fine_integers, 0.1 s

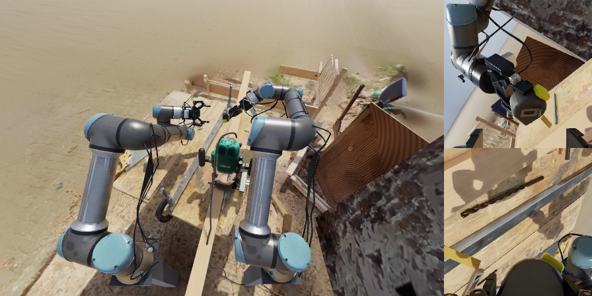R 743 -94 176, -22 80 -56, -65 30 70, 69. L 738 9 207, 20 -95 -22, -56 7 -83, 87. Camera -127 -39 923, 64 -2 -77, -1 -100 2
74264,-9415,17619,-10905,24205,14008,6927,73794,908,20702,8655,-21232,18119,8744

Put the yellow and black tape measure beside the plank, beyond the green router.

73691,-11448,16441,-11863,25468,12378,2985,73399,3190,21104,8695,-21227,18085,8760
